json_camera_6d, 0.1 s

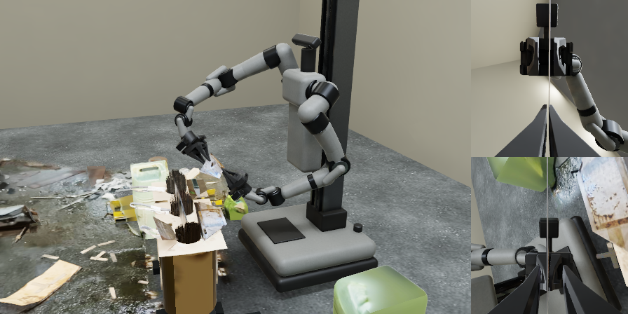R -115 16 1870, 61 76 -22, -69 64 33, 20. L -48 57 1920, -72 -66 -21, 69 -64 -34, 2. Camera 854, 0 -94 -34
{"right": {"position": [-0.115, 0.016, 1.870], "rotation": [-0.396, 0.053, -0.917, -0.689, 0.643, 0.335], "gripper": 0.020}, "left": {"position": [-0.048, 0.057, 1.920], "rotation": [-0.089, 0.391, -0.916, 0.687, -0.642, -0.341], "gripper": 0.002}}

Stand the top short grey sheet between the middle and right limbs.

{"right": {"position": [-0.113, 0.015, 1.869], "rotation": [-0.392, 0.052, -0.918, -0.690, 0.643, 0.331], "gripper": 0.020}, "left": {"position": [-0.048, 0.057, 1.920], "rotation": [-0.089, 0.391, -0.916, 0.687, -0.642, -0.341], "gripper": 0.000}}
